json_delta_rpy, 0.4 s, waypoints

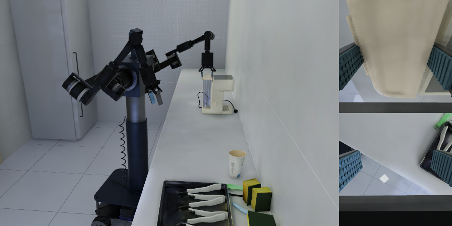R 354 -493 348, 31 -2 -95, 62 -75 22, 84. L 494 457 267, 6 -25 -97, 99 15 2, 69. Base. Camera 779 -1948 852, -23 91 -34, 97 24 0

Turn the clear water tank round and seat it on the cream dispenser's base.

{"right": {"position": {"x": 0.0, "y": 0.1, "z": 0.0}, "rotation": {"roll": 0.0, "pitch": 0.1, "yaw": 0.0}}, "left": {"position": {"x": 0.1, "y": -0.2, "z": -2.6}, "rotation": {"roll": 0.1, "pitch": 0.0, "yaw": -0.1}, "grip": 0.33}}
